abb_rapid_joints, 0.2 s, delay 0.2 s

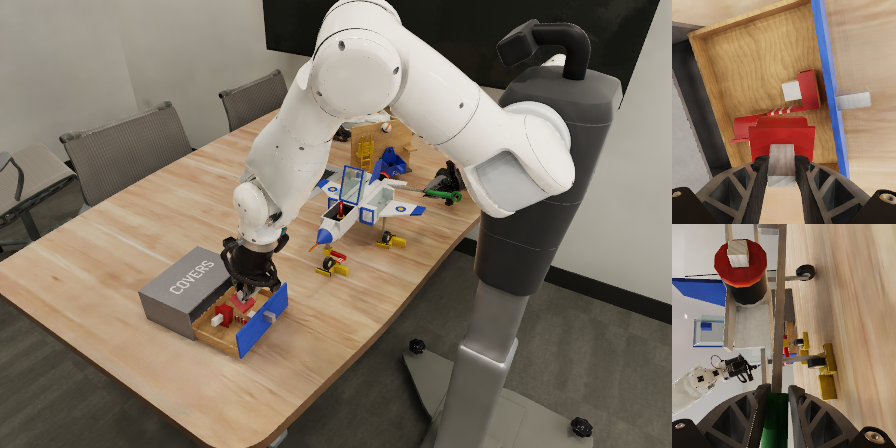R joints -57 -13 -9 -72 122 27 79, 273 -300 87, 48 88 -6, -12 0 -99, 14. L joints -47 -60 93 -104 -48 6 -17, 435 351 124, 27 8 -96, -95 17 -26, 16. Camera -65 823 744, 42 -71 -56, -86 -51 0
T_ROB_R: MoveAbsJ [-57.0,-12.8,-9.5,-72.4,121.8,27.4,78.7], vmax, fine, tool0;
T_ROB_R: g_MoveTo 13.8;
T_ROB_L: MoveAbsJ [-46.8,-59.6,93.4,-104.4,-48.4,6.2,-16.6], vmax, fine, tool0;
T_ROB_L: g_MoveTo 15.7;

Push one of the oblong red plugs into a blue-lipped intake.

T_ROB_R: MoveAbsJ [-57.0,-12.9,-9.5,-72.3,121.8,27.6,78.7], vmax, fine, tool0;
T_ROB_R: g_MoveTo 0.0;
T_ROB_L: MoveAbsJ [-57.1,-52.4,98.4,-114.8,-36.4,-0.5,-5.2], vmax, fine, tool0;
T_ROB_L: g_MoveTo 0.0;
